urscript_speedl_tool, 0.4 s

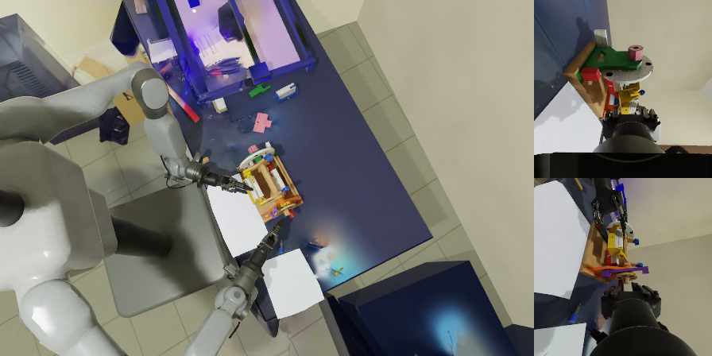R 49 1199 155, 51 21 83, 23 -97 10, 26. L -55 1224 268, 95 -2 -30, -1 -100 2, 58. Camera 1344, 0 97 25, 100 0 0

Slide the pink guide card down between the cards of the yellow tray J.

speedl(in_tool([0.000, 0.000, 0.000, 0.00, 0.00, 0.00]), a=5) # right
rq_move(181) # right
speedl(in_tool([-0.001, 0.000, -0.062, 0.01, 0.00, 0.00]), a=5) # left
rq_move(92) # left
